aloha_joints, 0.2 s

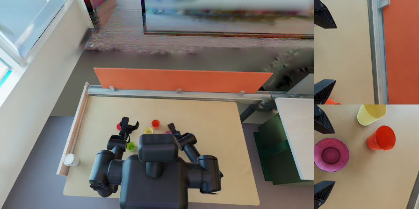R joints -4 -18 31 -95 -17 53 -1, 395 -91 84, 44 25 -86, 50 -87 0, 97. L joints 10 10 -2 -99 6 29 -4, 482 239 165, 80 -9 -60, -12 -99 -1, 103. Camera -85 -21 1481, 49 3 -87, 5 -100 -1
[0.167, 0.169, -0.031, -1.726, 0.100, 0.507, -0.071, 1.00, -0.078, -0.322, 0.545, -1.651, -0.290, 0.917, -0.019, 0.95]

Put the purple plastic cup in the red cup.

[0.167, 0.169, -0.031, -1.726, 0.100, 0.507, -0.071, 1.00, -0.114, -0.299, 0.566, -1.569, -0.279, 0.878, 0.000, 0.85]
